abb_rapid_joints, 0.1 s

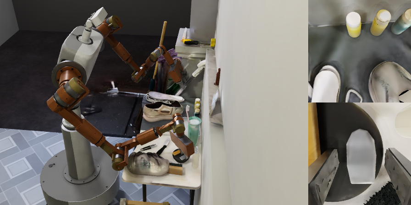R joints 154 -88 -81 -79 8 108 -26, 546 -242 59, 17 12 -98, 61 -80 0, 35. L joints 29 84 -65 -111 -7 112 -41, 527 284 194, 53 -5 -85, -8 -100 1, 84. Camera 519 -1561 1300, -9 82 -56, 99 10 0
T_ROB_R: MoveAbsJ [154.0,-87.6,-80.6,-79.4,8.5,108.1,-25.8], vmax, fine, tool0;
T_ROB_R: g_MoveTo 35.5;
T_ROB_L: MoveAbsJ [29.2,83.9,-64.7,-110.9,-7.3,112.0,-41.1], vmax, fine, tool0;
T_ROB_L: g_MoveTo 84.0;

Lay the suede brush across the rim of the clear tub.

T_ROB_R: MoveAbsJ [154.0,-87.7,-80.4,-80.6,8.7,108.7,-25.9], vmax, fine, tool0;
T_ROB_R: g_MoveTo 34.0;
T_ROB_L: MoveAbsJ [29.4,84.0,-64.5,-110.8,-7.1,111.9,-41.2], vmax, fine, tool0;
